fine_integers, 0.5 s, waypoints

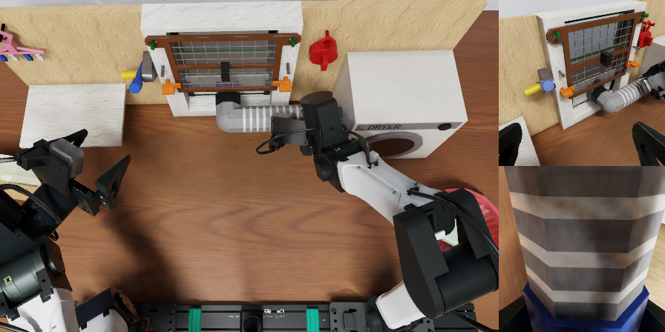R 413 -131 91, 71 1 -71, 71 2 71, 58. L 256 236 302, 84 -50 -20, -51 -86 -1, 81. Camera 13 8 914, 33 0 -94, 0 -100 0
41283,-13109,9146,17387,17813,7334,5790,25583,23575,30179,21323,-5923,17381,8091

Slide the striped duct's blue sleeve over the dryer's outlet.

41288,-14617,9152,17523,17666,7233,1690,25584,23575,30187,21299,-5938,17378,8144
